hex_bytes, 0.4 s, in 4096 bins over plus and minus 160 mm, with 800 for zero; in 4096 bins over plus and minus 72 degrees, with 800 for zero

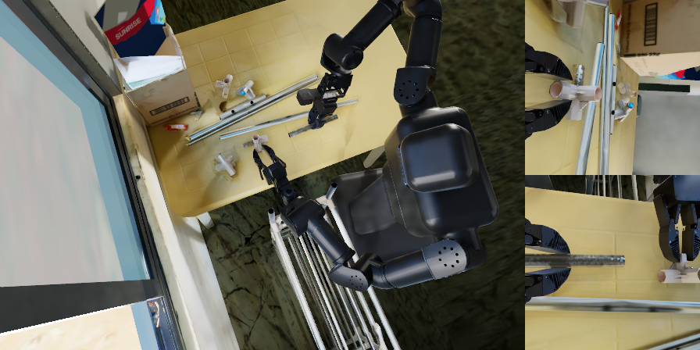R 191 1337 555, -22 93 -30, -36 21 91, 21. L -14 1360 456, -45 30 84, 88 -2 48, 29. Camera 1382, 0 97 25, 100 0 0

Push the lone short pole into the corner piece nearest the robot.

800800800800800800FFF8148247E17F580A802FFF
